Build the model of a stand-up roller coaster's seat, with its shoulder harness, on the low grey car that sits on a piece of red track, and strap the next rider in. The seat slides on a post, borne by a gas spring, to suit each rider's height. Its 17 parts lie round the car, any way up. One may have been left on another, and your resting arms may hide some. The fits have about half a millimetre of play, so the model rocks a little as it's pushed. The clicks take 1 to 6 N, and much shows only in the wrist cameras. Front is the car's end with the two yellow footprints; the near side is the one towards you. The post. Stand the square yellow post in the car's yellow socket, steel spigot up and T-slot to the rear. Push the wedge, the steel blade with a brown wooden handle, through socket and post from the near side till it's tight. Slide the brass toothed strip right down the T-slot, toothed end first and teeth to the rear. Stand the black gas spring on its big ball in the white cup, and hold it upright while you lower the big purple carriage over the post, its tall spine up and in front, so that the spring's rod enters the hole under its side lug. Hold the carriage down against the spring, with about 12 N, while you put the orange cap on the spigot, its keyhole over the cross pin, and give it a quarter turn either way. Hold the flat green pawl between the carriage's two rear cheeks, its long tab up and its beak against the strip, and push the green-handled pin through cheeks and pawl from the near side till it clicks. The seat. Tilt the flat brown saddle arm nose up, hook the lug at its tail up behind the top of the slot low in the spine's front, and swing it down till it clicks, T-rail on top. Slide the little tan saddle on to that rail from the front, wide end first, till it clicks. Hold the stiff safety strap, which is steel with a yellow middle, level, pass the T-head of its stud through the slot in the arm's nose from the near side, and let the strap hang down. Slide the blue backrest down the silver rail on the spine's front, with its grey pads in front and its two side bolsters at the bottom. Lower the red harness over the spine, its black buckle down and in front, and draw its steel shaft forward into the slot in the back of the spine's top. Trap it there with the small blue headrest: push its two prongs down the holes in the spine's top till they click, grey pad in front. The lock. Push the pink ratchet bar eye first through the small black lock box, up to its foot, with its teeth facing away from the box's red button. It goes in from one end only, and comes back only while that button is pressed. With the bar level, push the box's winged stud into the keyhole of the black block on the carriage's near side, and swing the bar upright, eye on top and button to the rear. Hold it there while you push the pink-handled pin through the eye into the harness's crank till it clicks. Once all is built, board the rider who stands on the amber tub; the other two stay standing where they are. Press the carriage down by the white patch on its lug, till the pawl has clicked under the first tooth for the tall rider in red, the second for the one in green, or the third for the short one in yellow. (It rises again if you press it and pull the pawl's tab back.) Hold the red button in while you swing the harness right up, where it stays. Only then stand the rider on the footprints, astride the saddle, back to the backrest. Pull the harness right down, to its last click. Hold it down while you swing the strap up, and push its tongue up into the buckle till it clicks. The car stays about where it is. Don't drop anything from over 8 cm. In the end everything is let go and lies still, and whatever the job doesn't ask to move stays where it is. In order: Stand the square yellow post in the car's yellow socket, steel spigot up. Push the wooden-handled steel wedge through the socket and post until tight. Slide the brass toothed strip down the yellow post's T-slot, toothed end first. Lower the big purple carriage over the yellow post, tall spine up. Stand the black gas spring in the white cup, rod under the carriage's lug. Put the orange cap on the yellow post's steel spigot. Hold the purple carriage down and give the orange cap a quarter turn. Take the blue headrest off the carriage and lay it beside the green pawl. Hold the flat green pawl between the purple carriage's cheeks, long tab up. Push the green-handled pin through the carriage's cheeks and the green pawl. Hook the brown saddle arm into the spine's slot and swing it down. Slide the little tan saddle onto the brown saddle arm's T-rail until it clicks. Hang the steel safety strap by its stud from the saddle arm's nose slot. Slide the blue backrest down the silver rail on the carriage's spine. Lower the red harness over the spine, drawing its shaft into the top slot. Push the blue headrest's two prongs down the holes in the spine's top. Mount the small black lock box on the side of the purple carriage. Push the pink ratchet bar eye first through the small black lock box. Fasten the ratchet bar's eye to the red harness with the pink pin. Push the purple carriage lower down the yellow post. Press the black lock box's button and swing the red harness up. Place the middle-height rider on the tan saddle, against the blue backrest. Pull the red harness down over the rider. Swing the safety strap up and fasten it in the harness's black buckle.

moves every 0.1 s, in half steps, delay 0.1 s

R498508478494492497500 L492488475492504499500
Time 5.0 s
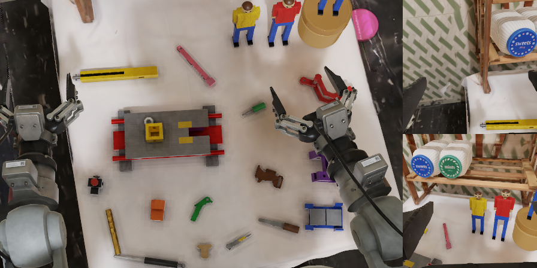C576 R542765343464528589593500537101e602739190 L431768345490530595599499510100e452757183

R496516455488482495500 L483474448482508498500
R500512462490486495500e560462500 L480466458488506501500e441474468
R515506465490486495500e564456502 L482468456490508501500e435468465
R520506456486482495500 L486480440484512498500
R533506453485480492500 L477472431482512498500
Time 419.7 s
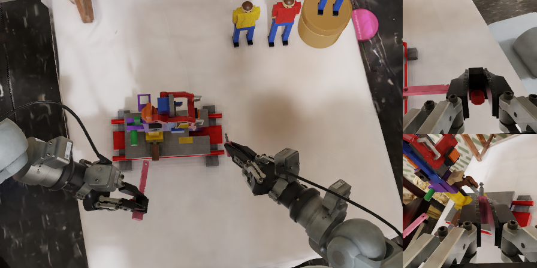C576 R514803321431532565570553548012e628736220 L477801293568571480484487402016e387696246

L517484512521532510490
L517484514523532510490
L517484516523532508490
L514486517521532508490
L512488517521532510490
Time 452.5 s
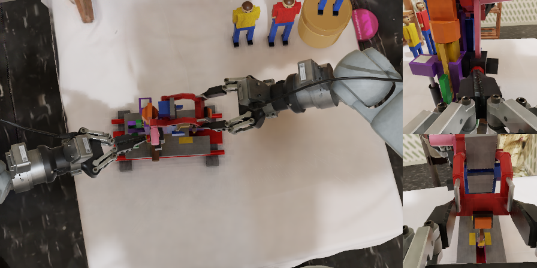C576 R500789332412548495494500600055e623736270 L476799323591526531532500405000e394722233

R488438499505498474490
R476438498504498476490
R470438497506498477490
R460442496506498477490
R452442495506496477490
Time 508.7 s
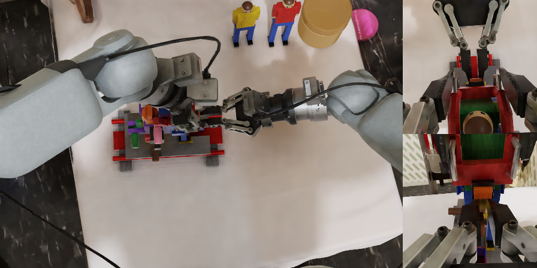C576 R497804333403525493492498600012e616738277 L503792333536593504507502400049e407695276

R491480511502502504490 L492510497
R491480509 L492510497
R491480509 L492510497
R491480509504502504490 L492510497
R491482509 L492508497
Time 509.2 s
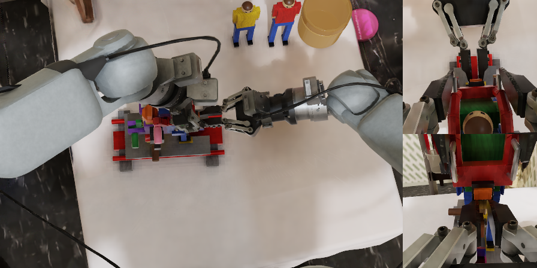C576 R497804333403525494493498600012e615739277 L503792333536593504507502400049e407695276

R491484507 L492508497
R493486507 L492510497
R493486507 L492510497
R493488507 L492510497
R495488506 L492510497
R496490504 L492510495
R496490504 L492510495
R496492504 L492510495
R496492504 L492510495
R496492502 L492510495
R498492502 L492510495
R498494502 L492510495
R498494502 L492510495
R498494502 L493510493
R498496502 L493512493
R498496502 L495512493
R498496502 L495512493
L493512493
L493512493
L495512493
R500502498 L495512493
R504508496498500500490 L495512493
R504508496 L493512493
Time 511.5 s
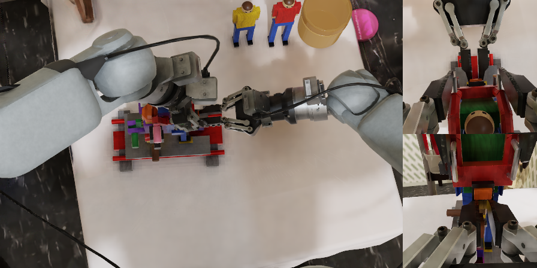C576 R497803333403524494494498600013e615739277 L503792334536593505507502400049e407695275

R505512494498498498490 L493512493
R507518493 L495512493
R507516493 L495512493
R509522491497500494490 L493512493
R511526487495500493490 L493512493
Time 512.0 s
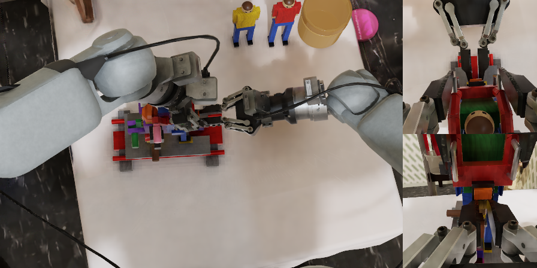C576 R497803333403524494493497600013e615739277 L503792334536593505507502400049e407695275

R511526487497500494490 L495512493
R511524489497500494490 L495512493
R511524489497498494490 L493512493
R511524487497498494490 L493512493
R511524489497498494490 L495512493
R511524489497498494490 L495512493
R509524489497500494490 L493512493
R509522491 L493512493
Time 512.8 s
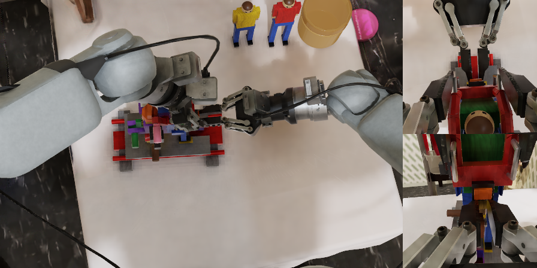C576 R497803333403524494493498600013e615739277 L503792334536593505507502400049e407695275

R509520491 L495512493
R509518491 L494512495
R507516493 L492510495
R507514495 L492510495
R504512496 L492510497
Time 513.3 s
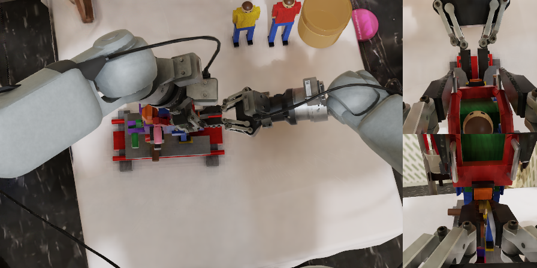C576 R497804333403525494494498600013e616739276 L503792333536593504507502400049e407695276

R504510496 L492510497
R504508496 L492510497
R504506496 L492510497
R504506498 L492510497
R502506498 L492508497
R502504498 L492508497
R502504498 L492510497
R502504498 L492510497
L492510497
L492508497
L492508497
L492510497
L492510497
L492508497
L492508497
L492510497
R500500502500500502490 L492510497
R498496504 L492508497
R495492506502500502490 L492508497
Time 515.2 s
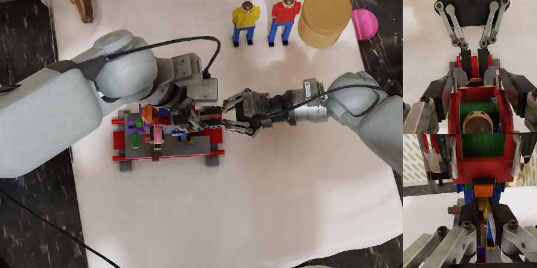C576 R497804332403524494494499600013e615739276 L503792333536593504507502400049e407695276

R493490507 L492510497
R493486507504500502490 L492510497
R493482507 L492508497
R491480509502500504490 L492508497
R491478509 L492510497
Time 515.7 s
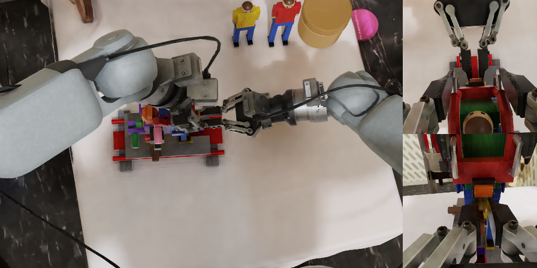C576 R497804332403525494493498600013e615739276 L503792333536593504507502400049e407695276

R489476511503500506490 L492510497
R489472513503500506490 L492508497
R489474511503500506490 L492508497
R489478511e494506495 L492510497
R491478511 L492510497
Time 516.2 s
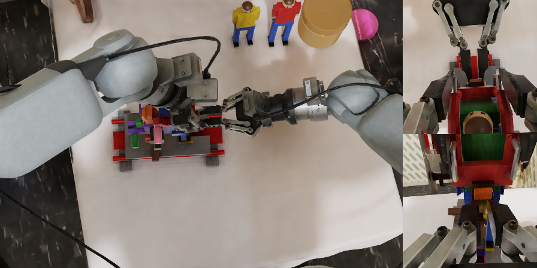C576 R497804333403524493492498600013e615739277 L503792333536593504507502400049e407695276

R491478513 L492508497
R491480511 L492508497
R491480511 L492510497
R491480509 L492510497
R491482509 L492508497
R491484509 L492508497
R493484507 L492510497
R493486505 L492510495
R493488505 L492510495
R493488505 L492510495
R496488504 L492510495
R496490504 L492510495
R496490504 L492510495
R496492504 L492510495
R496492504 L492510495
R496492502 L492510495
R498494502 L493510493
R498494502 L493512493
R498494502 L495512493
R498496502 L495512493
R498496502 L495512493
R498496502 L493512493
R498496502 L493512493
R498496502 L495512493
R498496502 L495512493
R498496502 L493512493
R498496502 L493512493
R500502498498500500490 L495512493
R502508496498500498490 L495512493
R505512494 L493512493
R507516493498500496490 L493512493
R507516491 L495512493
R509520489496500496490 L495512493
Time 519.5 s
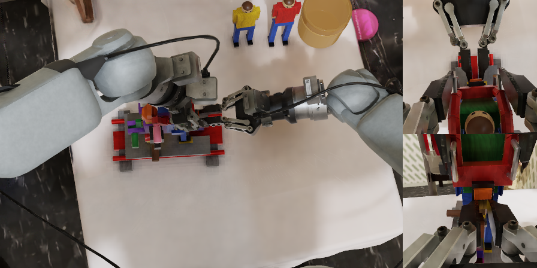C576 R497803333403524494493498600013e615740276 L503792334536593505507502400049e407695275

R511526487497500494490 L493512493
R511526487497500494490 L493512493
R511526487497498494490 L495512493
R511526487497498494490 L495512493
R511526487497498494490 L493512493
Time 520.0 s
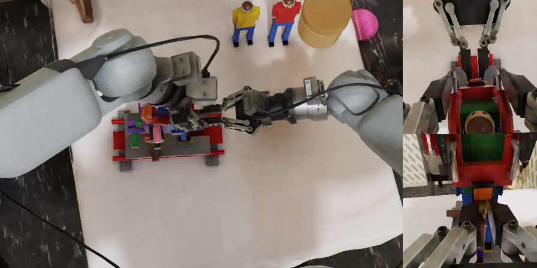C576 R497803333403524494493498600013e615740276 L503792334536593505507502400049e407695275

R511524487497498494490 L493512493
R511524487497498494490 L495512493
R511524489497500494490 L495512493
R509522489 L493512493
R509520491 L493512493
R509518491 L494512495
R509516493 L494510495
R507514495 L492510495
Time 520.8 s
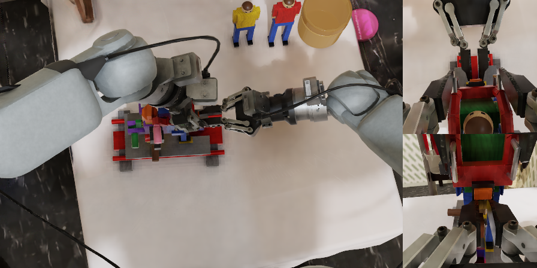C576 R497804333403525494494499600013e615740276 L503792333536593504507502400049e407695276

R504512496 L492510497
R504510496 L492510497
R504508496 L492510497
R504506496 L492508497
R504506498 L492508497
R502506498 L492510497
R502504498 L492510497
R502504498 L492508497
R502504498 L492508497
L492510497
L492510497
L492508497
L492508497
L492508497
R502502498500498500514 L492508497
R502502498500498500514 L492508497
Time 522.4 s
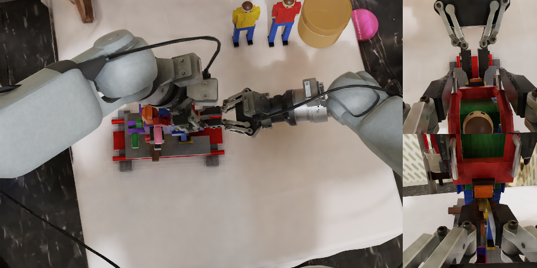C576 R497804332403525494494499600013e615740276 L503792333536593504507502400049e407695276

R502500500500500500511 L492510497
R493488505 L492508497
R492490503 L492508497
R496494504 L492508497
R496494504 L492508497
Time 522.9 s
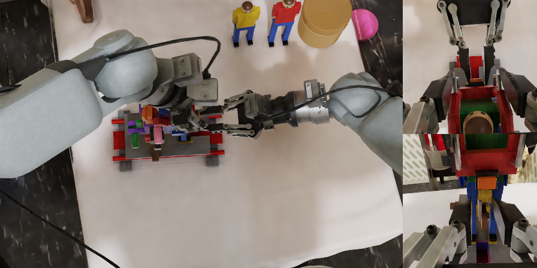C576 R498806332404526494493500600025e616739275 L503792333536593504507502400049e407695276

R514492503 L492508497
R526490503 L492508497
R532492503 L492508497
R522496500 L492508497
R516496500 L492508497
